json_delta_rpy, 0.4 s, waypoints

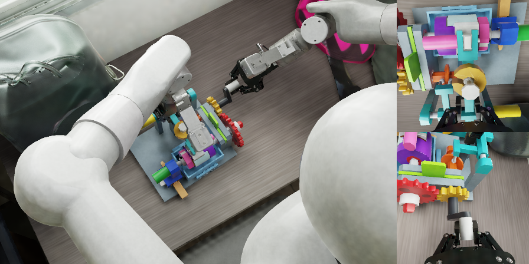R 437 -136 95, 15 72 -68, 96 5 26, 19. L 439 36 121, 0 0 -100, -5 100 0, 20. Camera 52 198 1220, 27 -16 -95, -51 -86 0

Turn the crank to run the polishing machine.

{"right": {"position": {"x": -19.9, "y": -0.8, "z": 0.5}, "rotation": {"roll": -0.5, "pitch": 0.6, "yaw": 0.1}, "grip": 0.44}, "left": {"position": {"x": 0.4, "y": -3.7, "z": 0.0}, "rotation": {"roll": 0.0, "pitch": 0.1, "yaw": 0.0}, "grip": 0.28}}
